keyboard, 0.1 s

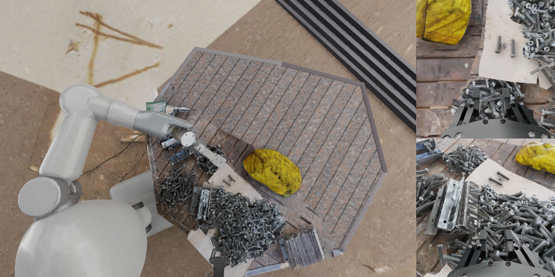R 55 796 -412, 11 47 88, 99 -1 -12, 24. L 40 801 -16, 54 75 -38, -57 0 -82, 29. Camera 970, 0 99 11, 100 0 0

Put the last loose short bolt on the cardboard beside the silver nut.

L> s1
